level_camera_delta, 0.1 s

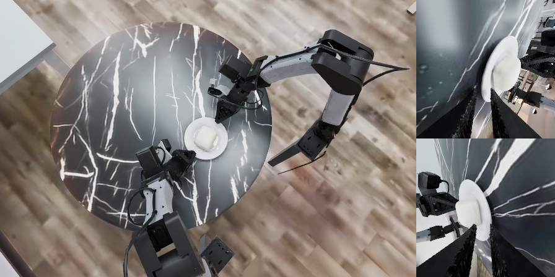R 44 875 284, -52 66 -55, 43 75 49, 25. L -55 888 154, 52 67 53, 44 -74 50, 25. Camera 910, 0 97 24, 100 0 0

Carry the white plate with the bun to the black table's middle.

R505518495499501495500 L500506504499499503499
